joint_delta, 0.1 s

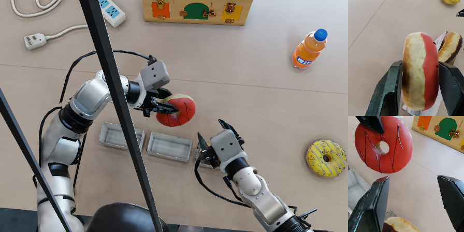R joints -43 -82 49 -32 72 8 -6, 309 -78 153, 69 63 -35, 70 -70 13, 52. L joints -74 40 -26 14 -43 74 -49, 347 24 158, 20 -76 -62, -81 -48 33, 36. Camera 94 -48 917, 28 7 -96, 25 -97 0

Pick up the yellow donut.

R455465498549550583548501 L484550436494487443447464
